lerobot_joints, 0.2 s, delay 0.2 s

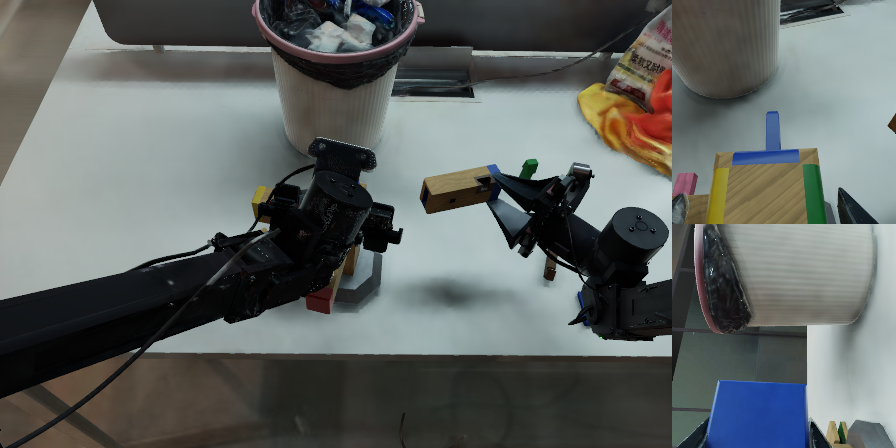R joints -5 115 51 68 -53 92, 480 -199 152, 66 75 -1, -1 0 -100, 44. L joints -45 101 73 -4 -30 -16, 419 20 184, 85 -15 -50, -18 -98 -1, 72. Camera -2 12 716, 58 2 -81, 6 -100 2
{"right_j1.pos": -5.3, "right_j2.pos": 114.5, "right_j3.pos": 50.5, "right_j4.pos": 67.6, "right_j5.pos": -52.7, "right_j6.pos": 91.8, "right_grip.pos": 50, "left_j1.pos": -45.2, "left_j2.pos": 100.8, "left_j3.pos": 72.7, "left_j4.pos": -4.5, "left_j5.pos": -29.9, "left_j6.pos": -16.0, "left_grip.pos": 82}

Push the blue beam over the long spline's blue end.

{"right_j1.pos": -5.3, "right_j2.pos": 114.5, "right_j3.pos": 50.5, "right_j4.pos": 67.6, "right_j5.pos": -52.7, "right_j6.pos": 91.8, "right_grip.pos": 34, "left_j1.pos": -45.2, "left_j2.pos": 101.0, "left_j3.pos": 73.4, "left_j4.pos": -4.5, "left_j5.pos": -29.4, "left_j6.pos": -15.8, "left_grip.pos": 38}
